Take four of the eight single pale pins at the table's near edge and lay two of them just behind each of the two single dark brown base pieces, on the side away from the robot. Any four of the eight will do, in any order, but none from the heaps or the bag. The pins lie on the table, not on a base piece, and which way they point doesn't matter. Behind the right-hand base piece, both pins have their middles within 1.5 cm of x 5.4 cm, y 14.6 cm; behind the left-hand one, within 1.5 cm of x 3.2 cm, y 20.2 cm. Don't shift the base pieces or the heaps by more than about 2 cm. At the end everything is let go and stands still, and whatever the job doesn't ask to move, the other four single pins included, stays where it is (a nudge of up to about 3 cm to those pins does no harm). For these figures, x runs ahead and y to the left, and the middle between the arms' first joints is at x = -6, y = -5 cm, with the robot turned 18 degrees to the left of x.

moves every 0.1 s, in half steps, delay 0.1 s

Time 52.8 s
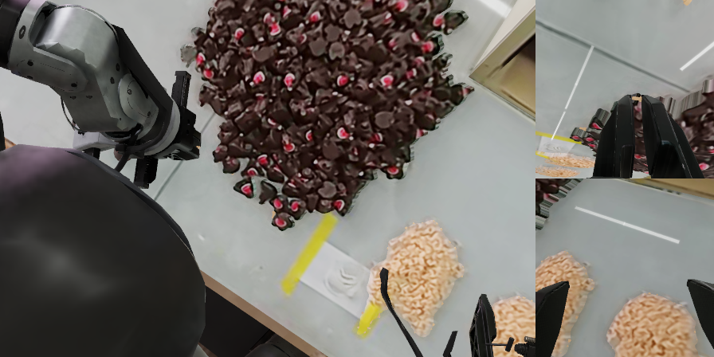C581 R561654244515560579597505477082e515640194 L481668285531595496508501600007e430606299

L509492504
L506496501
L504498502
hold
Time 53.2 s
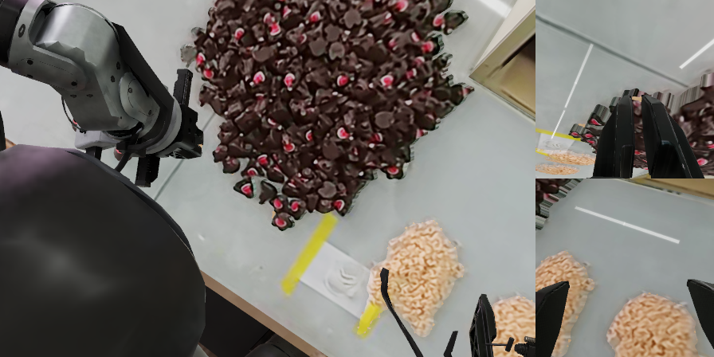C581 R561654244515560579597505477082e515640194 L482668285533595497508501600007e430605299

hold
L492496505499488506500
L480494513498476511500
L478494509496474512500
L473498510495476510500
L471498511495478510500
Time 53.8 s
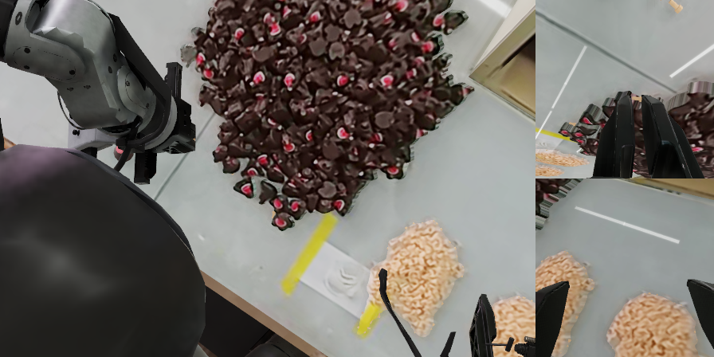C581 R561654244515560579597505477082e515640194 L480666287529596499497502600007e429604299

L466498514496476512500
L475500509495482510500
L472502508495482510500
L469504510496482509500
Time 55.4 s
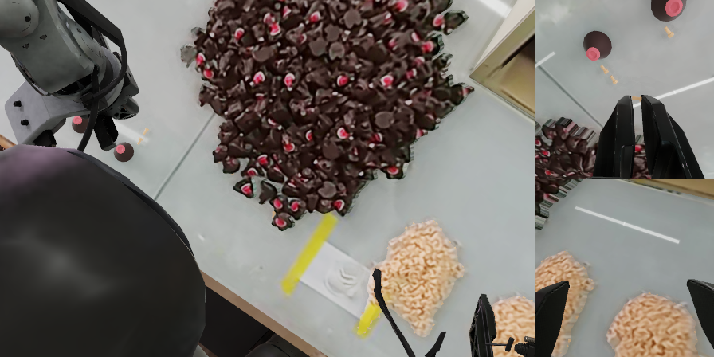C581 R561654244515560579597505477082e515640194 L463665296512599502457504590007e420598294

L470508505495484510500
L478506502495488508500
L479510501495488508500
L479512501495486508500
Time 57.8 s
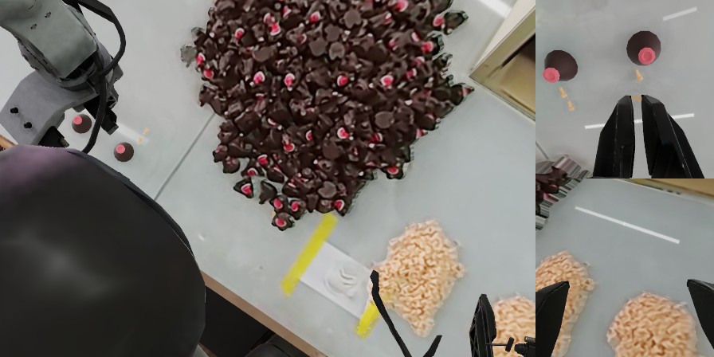C581 R561654244515560579597505477082e515640194 L455672299498600498431500572007e421600295

L492506498
L492504498
L492504498498500504512
L493504497499500503512
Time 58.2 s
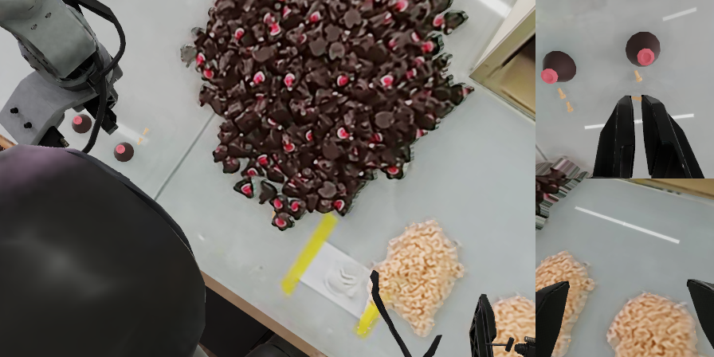C581 R561654244515560579597505477082e515640194 L455672299498600498431500572008e421600295

L496502498498500501508
hold
hold
hold
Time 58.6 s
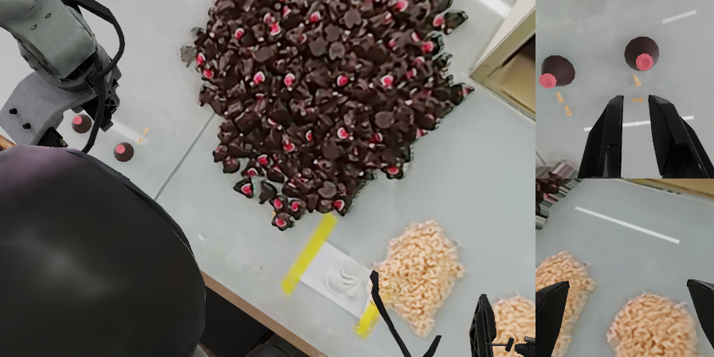C581 R561654244515560579597505477082e515640194 L454672299497600497431500572018e421600295

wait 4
L501488502
L501476502
L502456499500500500508
L505442497499500498508
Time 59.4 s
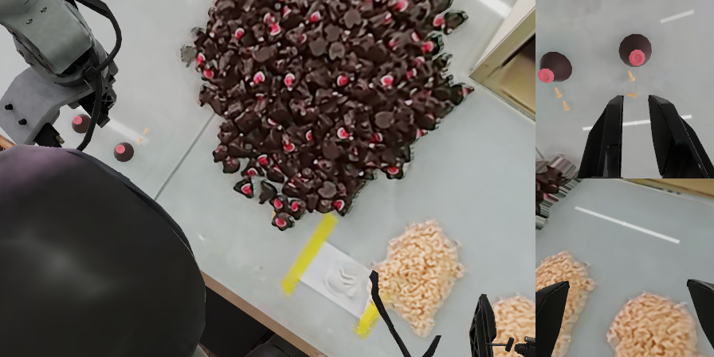C581 R561654244515560579597505477082e515640194 L453670300496600498430499572019e420599294

L507432496497502499512
L507432496497502499509
L506446494497502499511
L502460496497500499507
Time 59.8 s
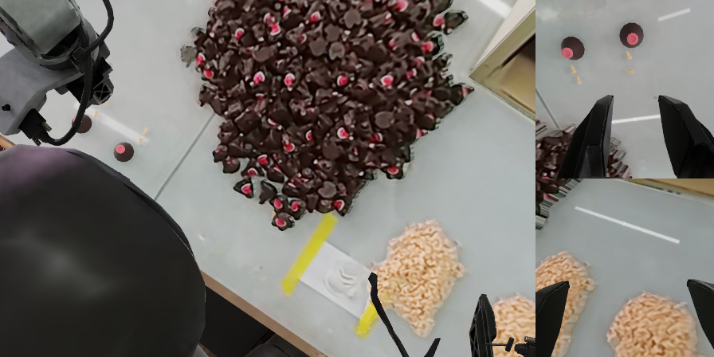C581 R561654244515560579597505477082e515640194 L454659300496600498431499572035e419595293

L503480498
L504490500
L504496500
L504498500
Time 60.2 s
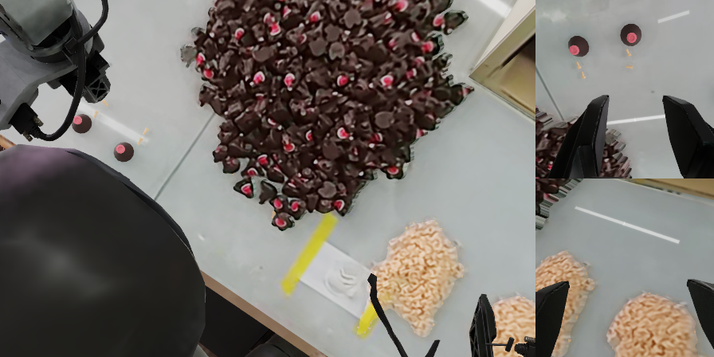C581 R561654244515560579597505477082e515640194 L454655300496600497431499572039e418594292

L504498500
L506498501
L504498500
hold
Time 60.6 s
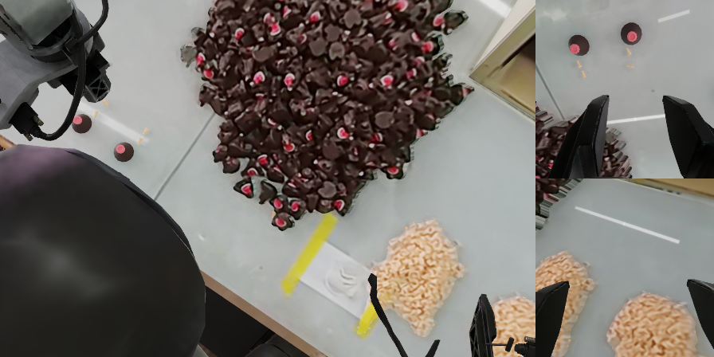C581 R561654244515560579597505477082e515640194 L454655300496600498431499572039e418594292

hold
hold
hold
hold
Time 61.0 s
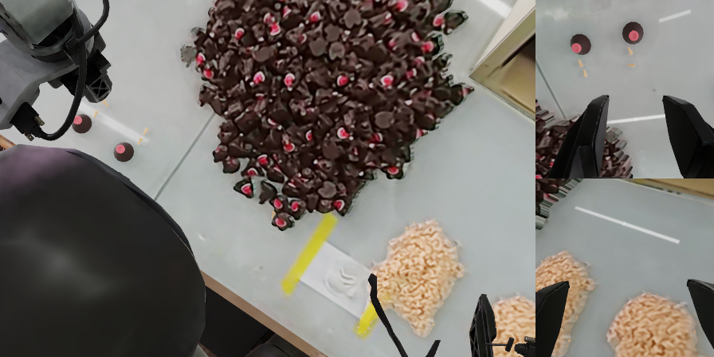C581 R561654244515560579597505477082e515640194 L454655300496600497431499572039e418594292

hold
hold
hold
hold
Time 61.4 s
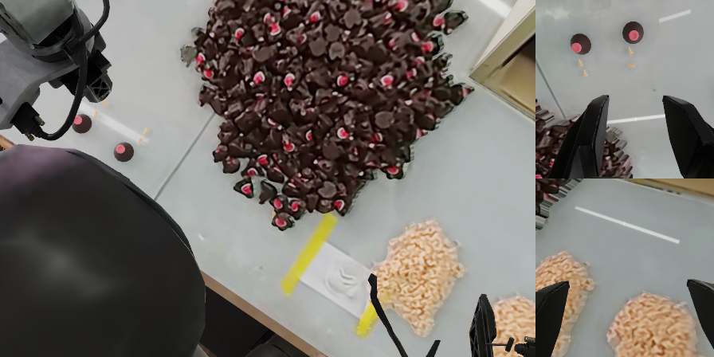C581 R561654244515560579597505477082e515640194 L454655300496600497431499572040e418594292

hold
hold
hold
hold
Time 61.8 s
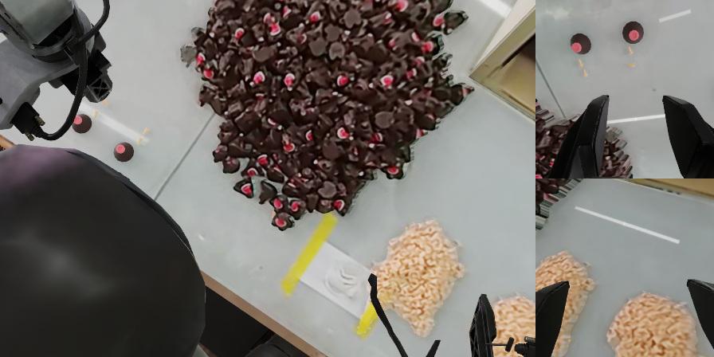C581 R561654244515560579597505477082e515640194 L454655300497600497431499572040e418594292

hold
hold
hold
hold
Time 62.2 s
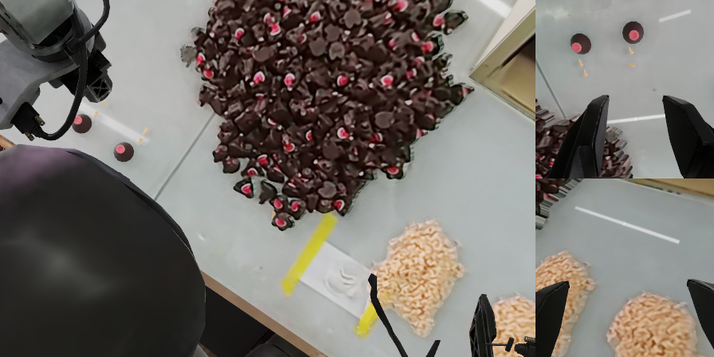C581 R561654244515560579597505477082e515640194 L454655300497600497431499572040e418594292

done
